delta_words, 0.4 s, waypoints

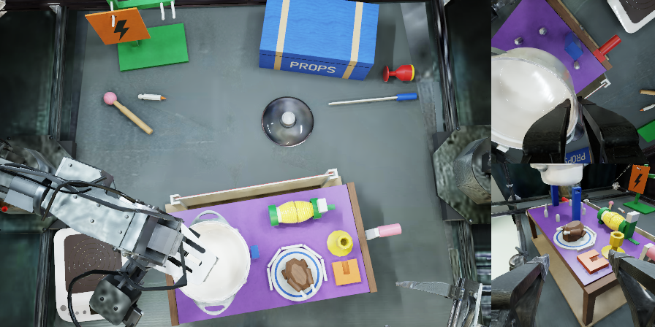R 233 746 -73, -94 9 32, 32 -1 95, 63. L -106 684 27, 1 100 -3, -85 3 53, 6. Camera 949, -1 98 21, 100 1 0

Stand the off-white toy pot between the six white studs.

R right 0 tipaway 0 open 1 L left 2 down 43 away 3 tipnear 1 tipright 2 close 6
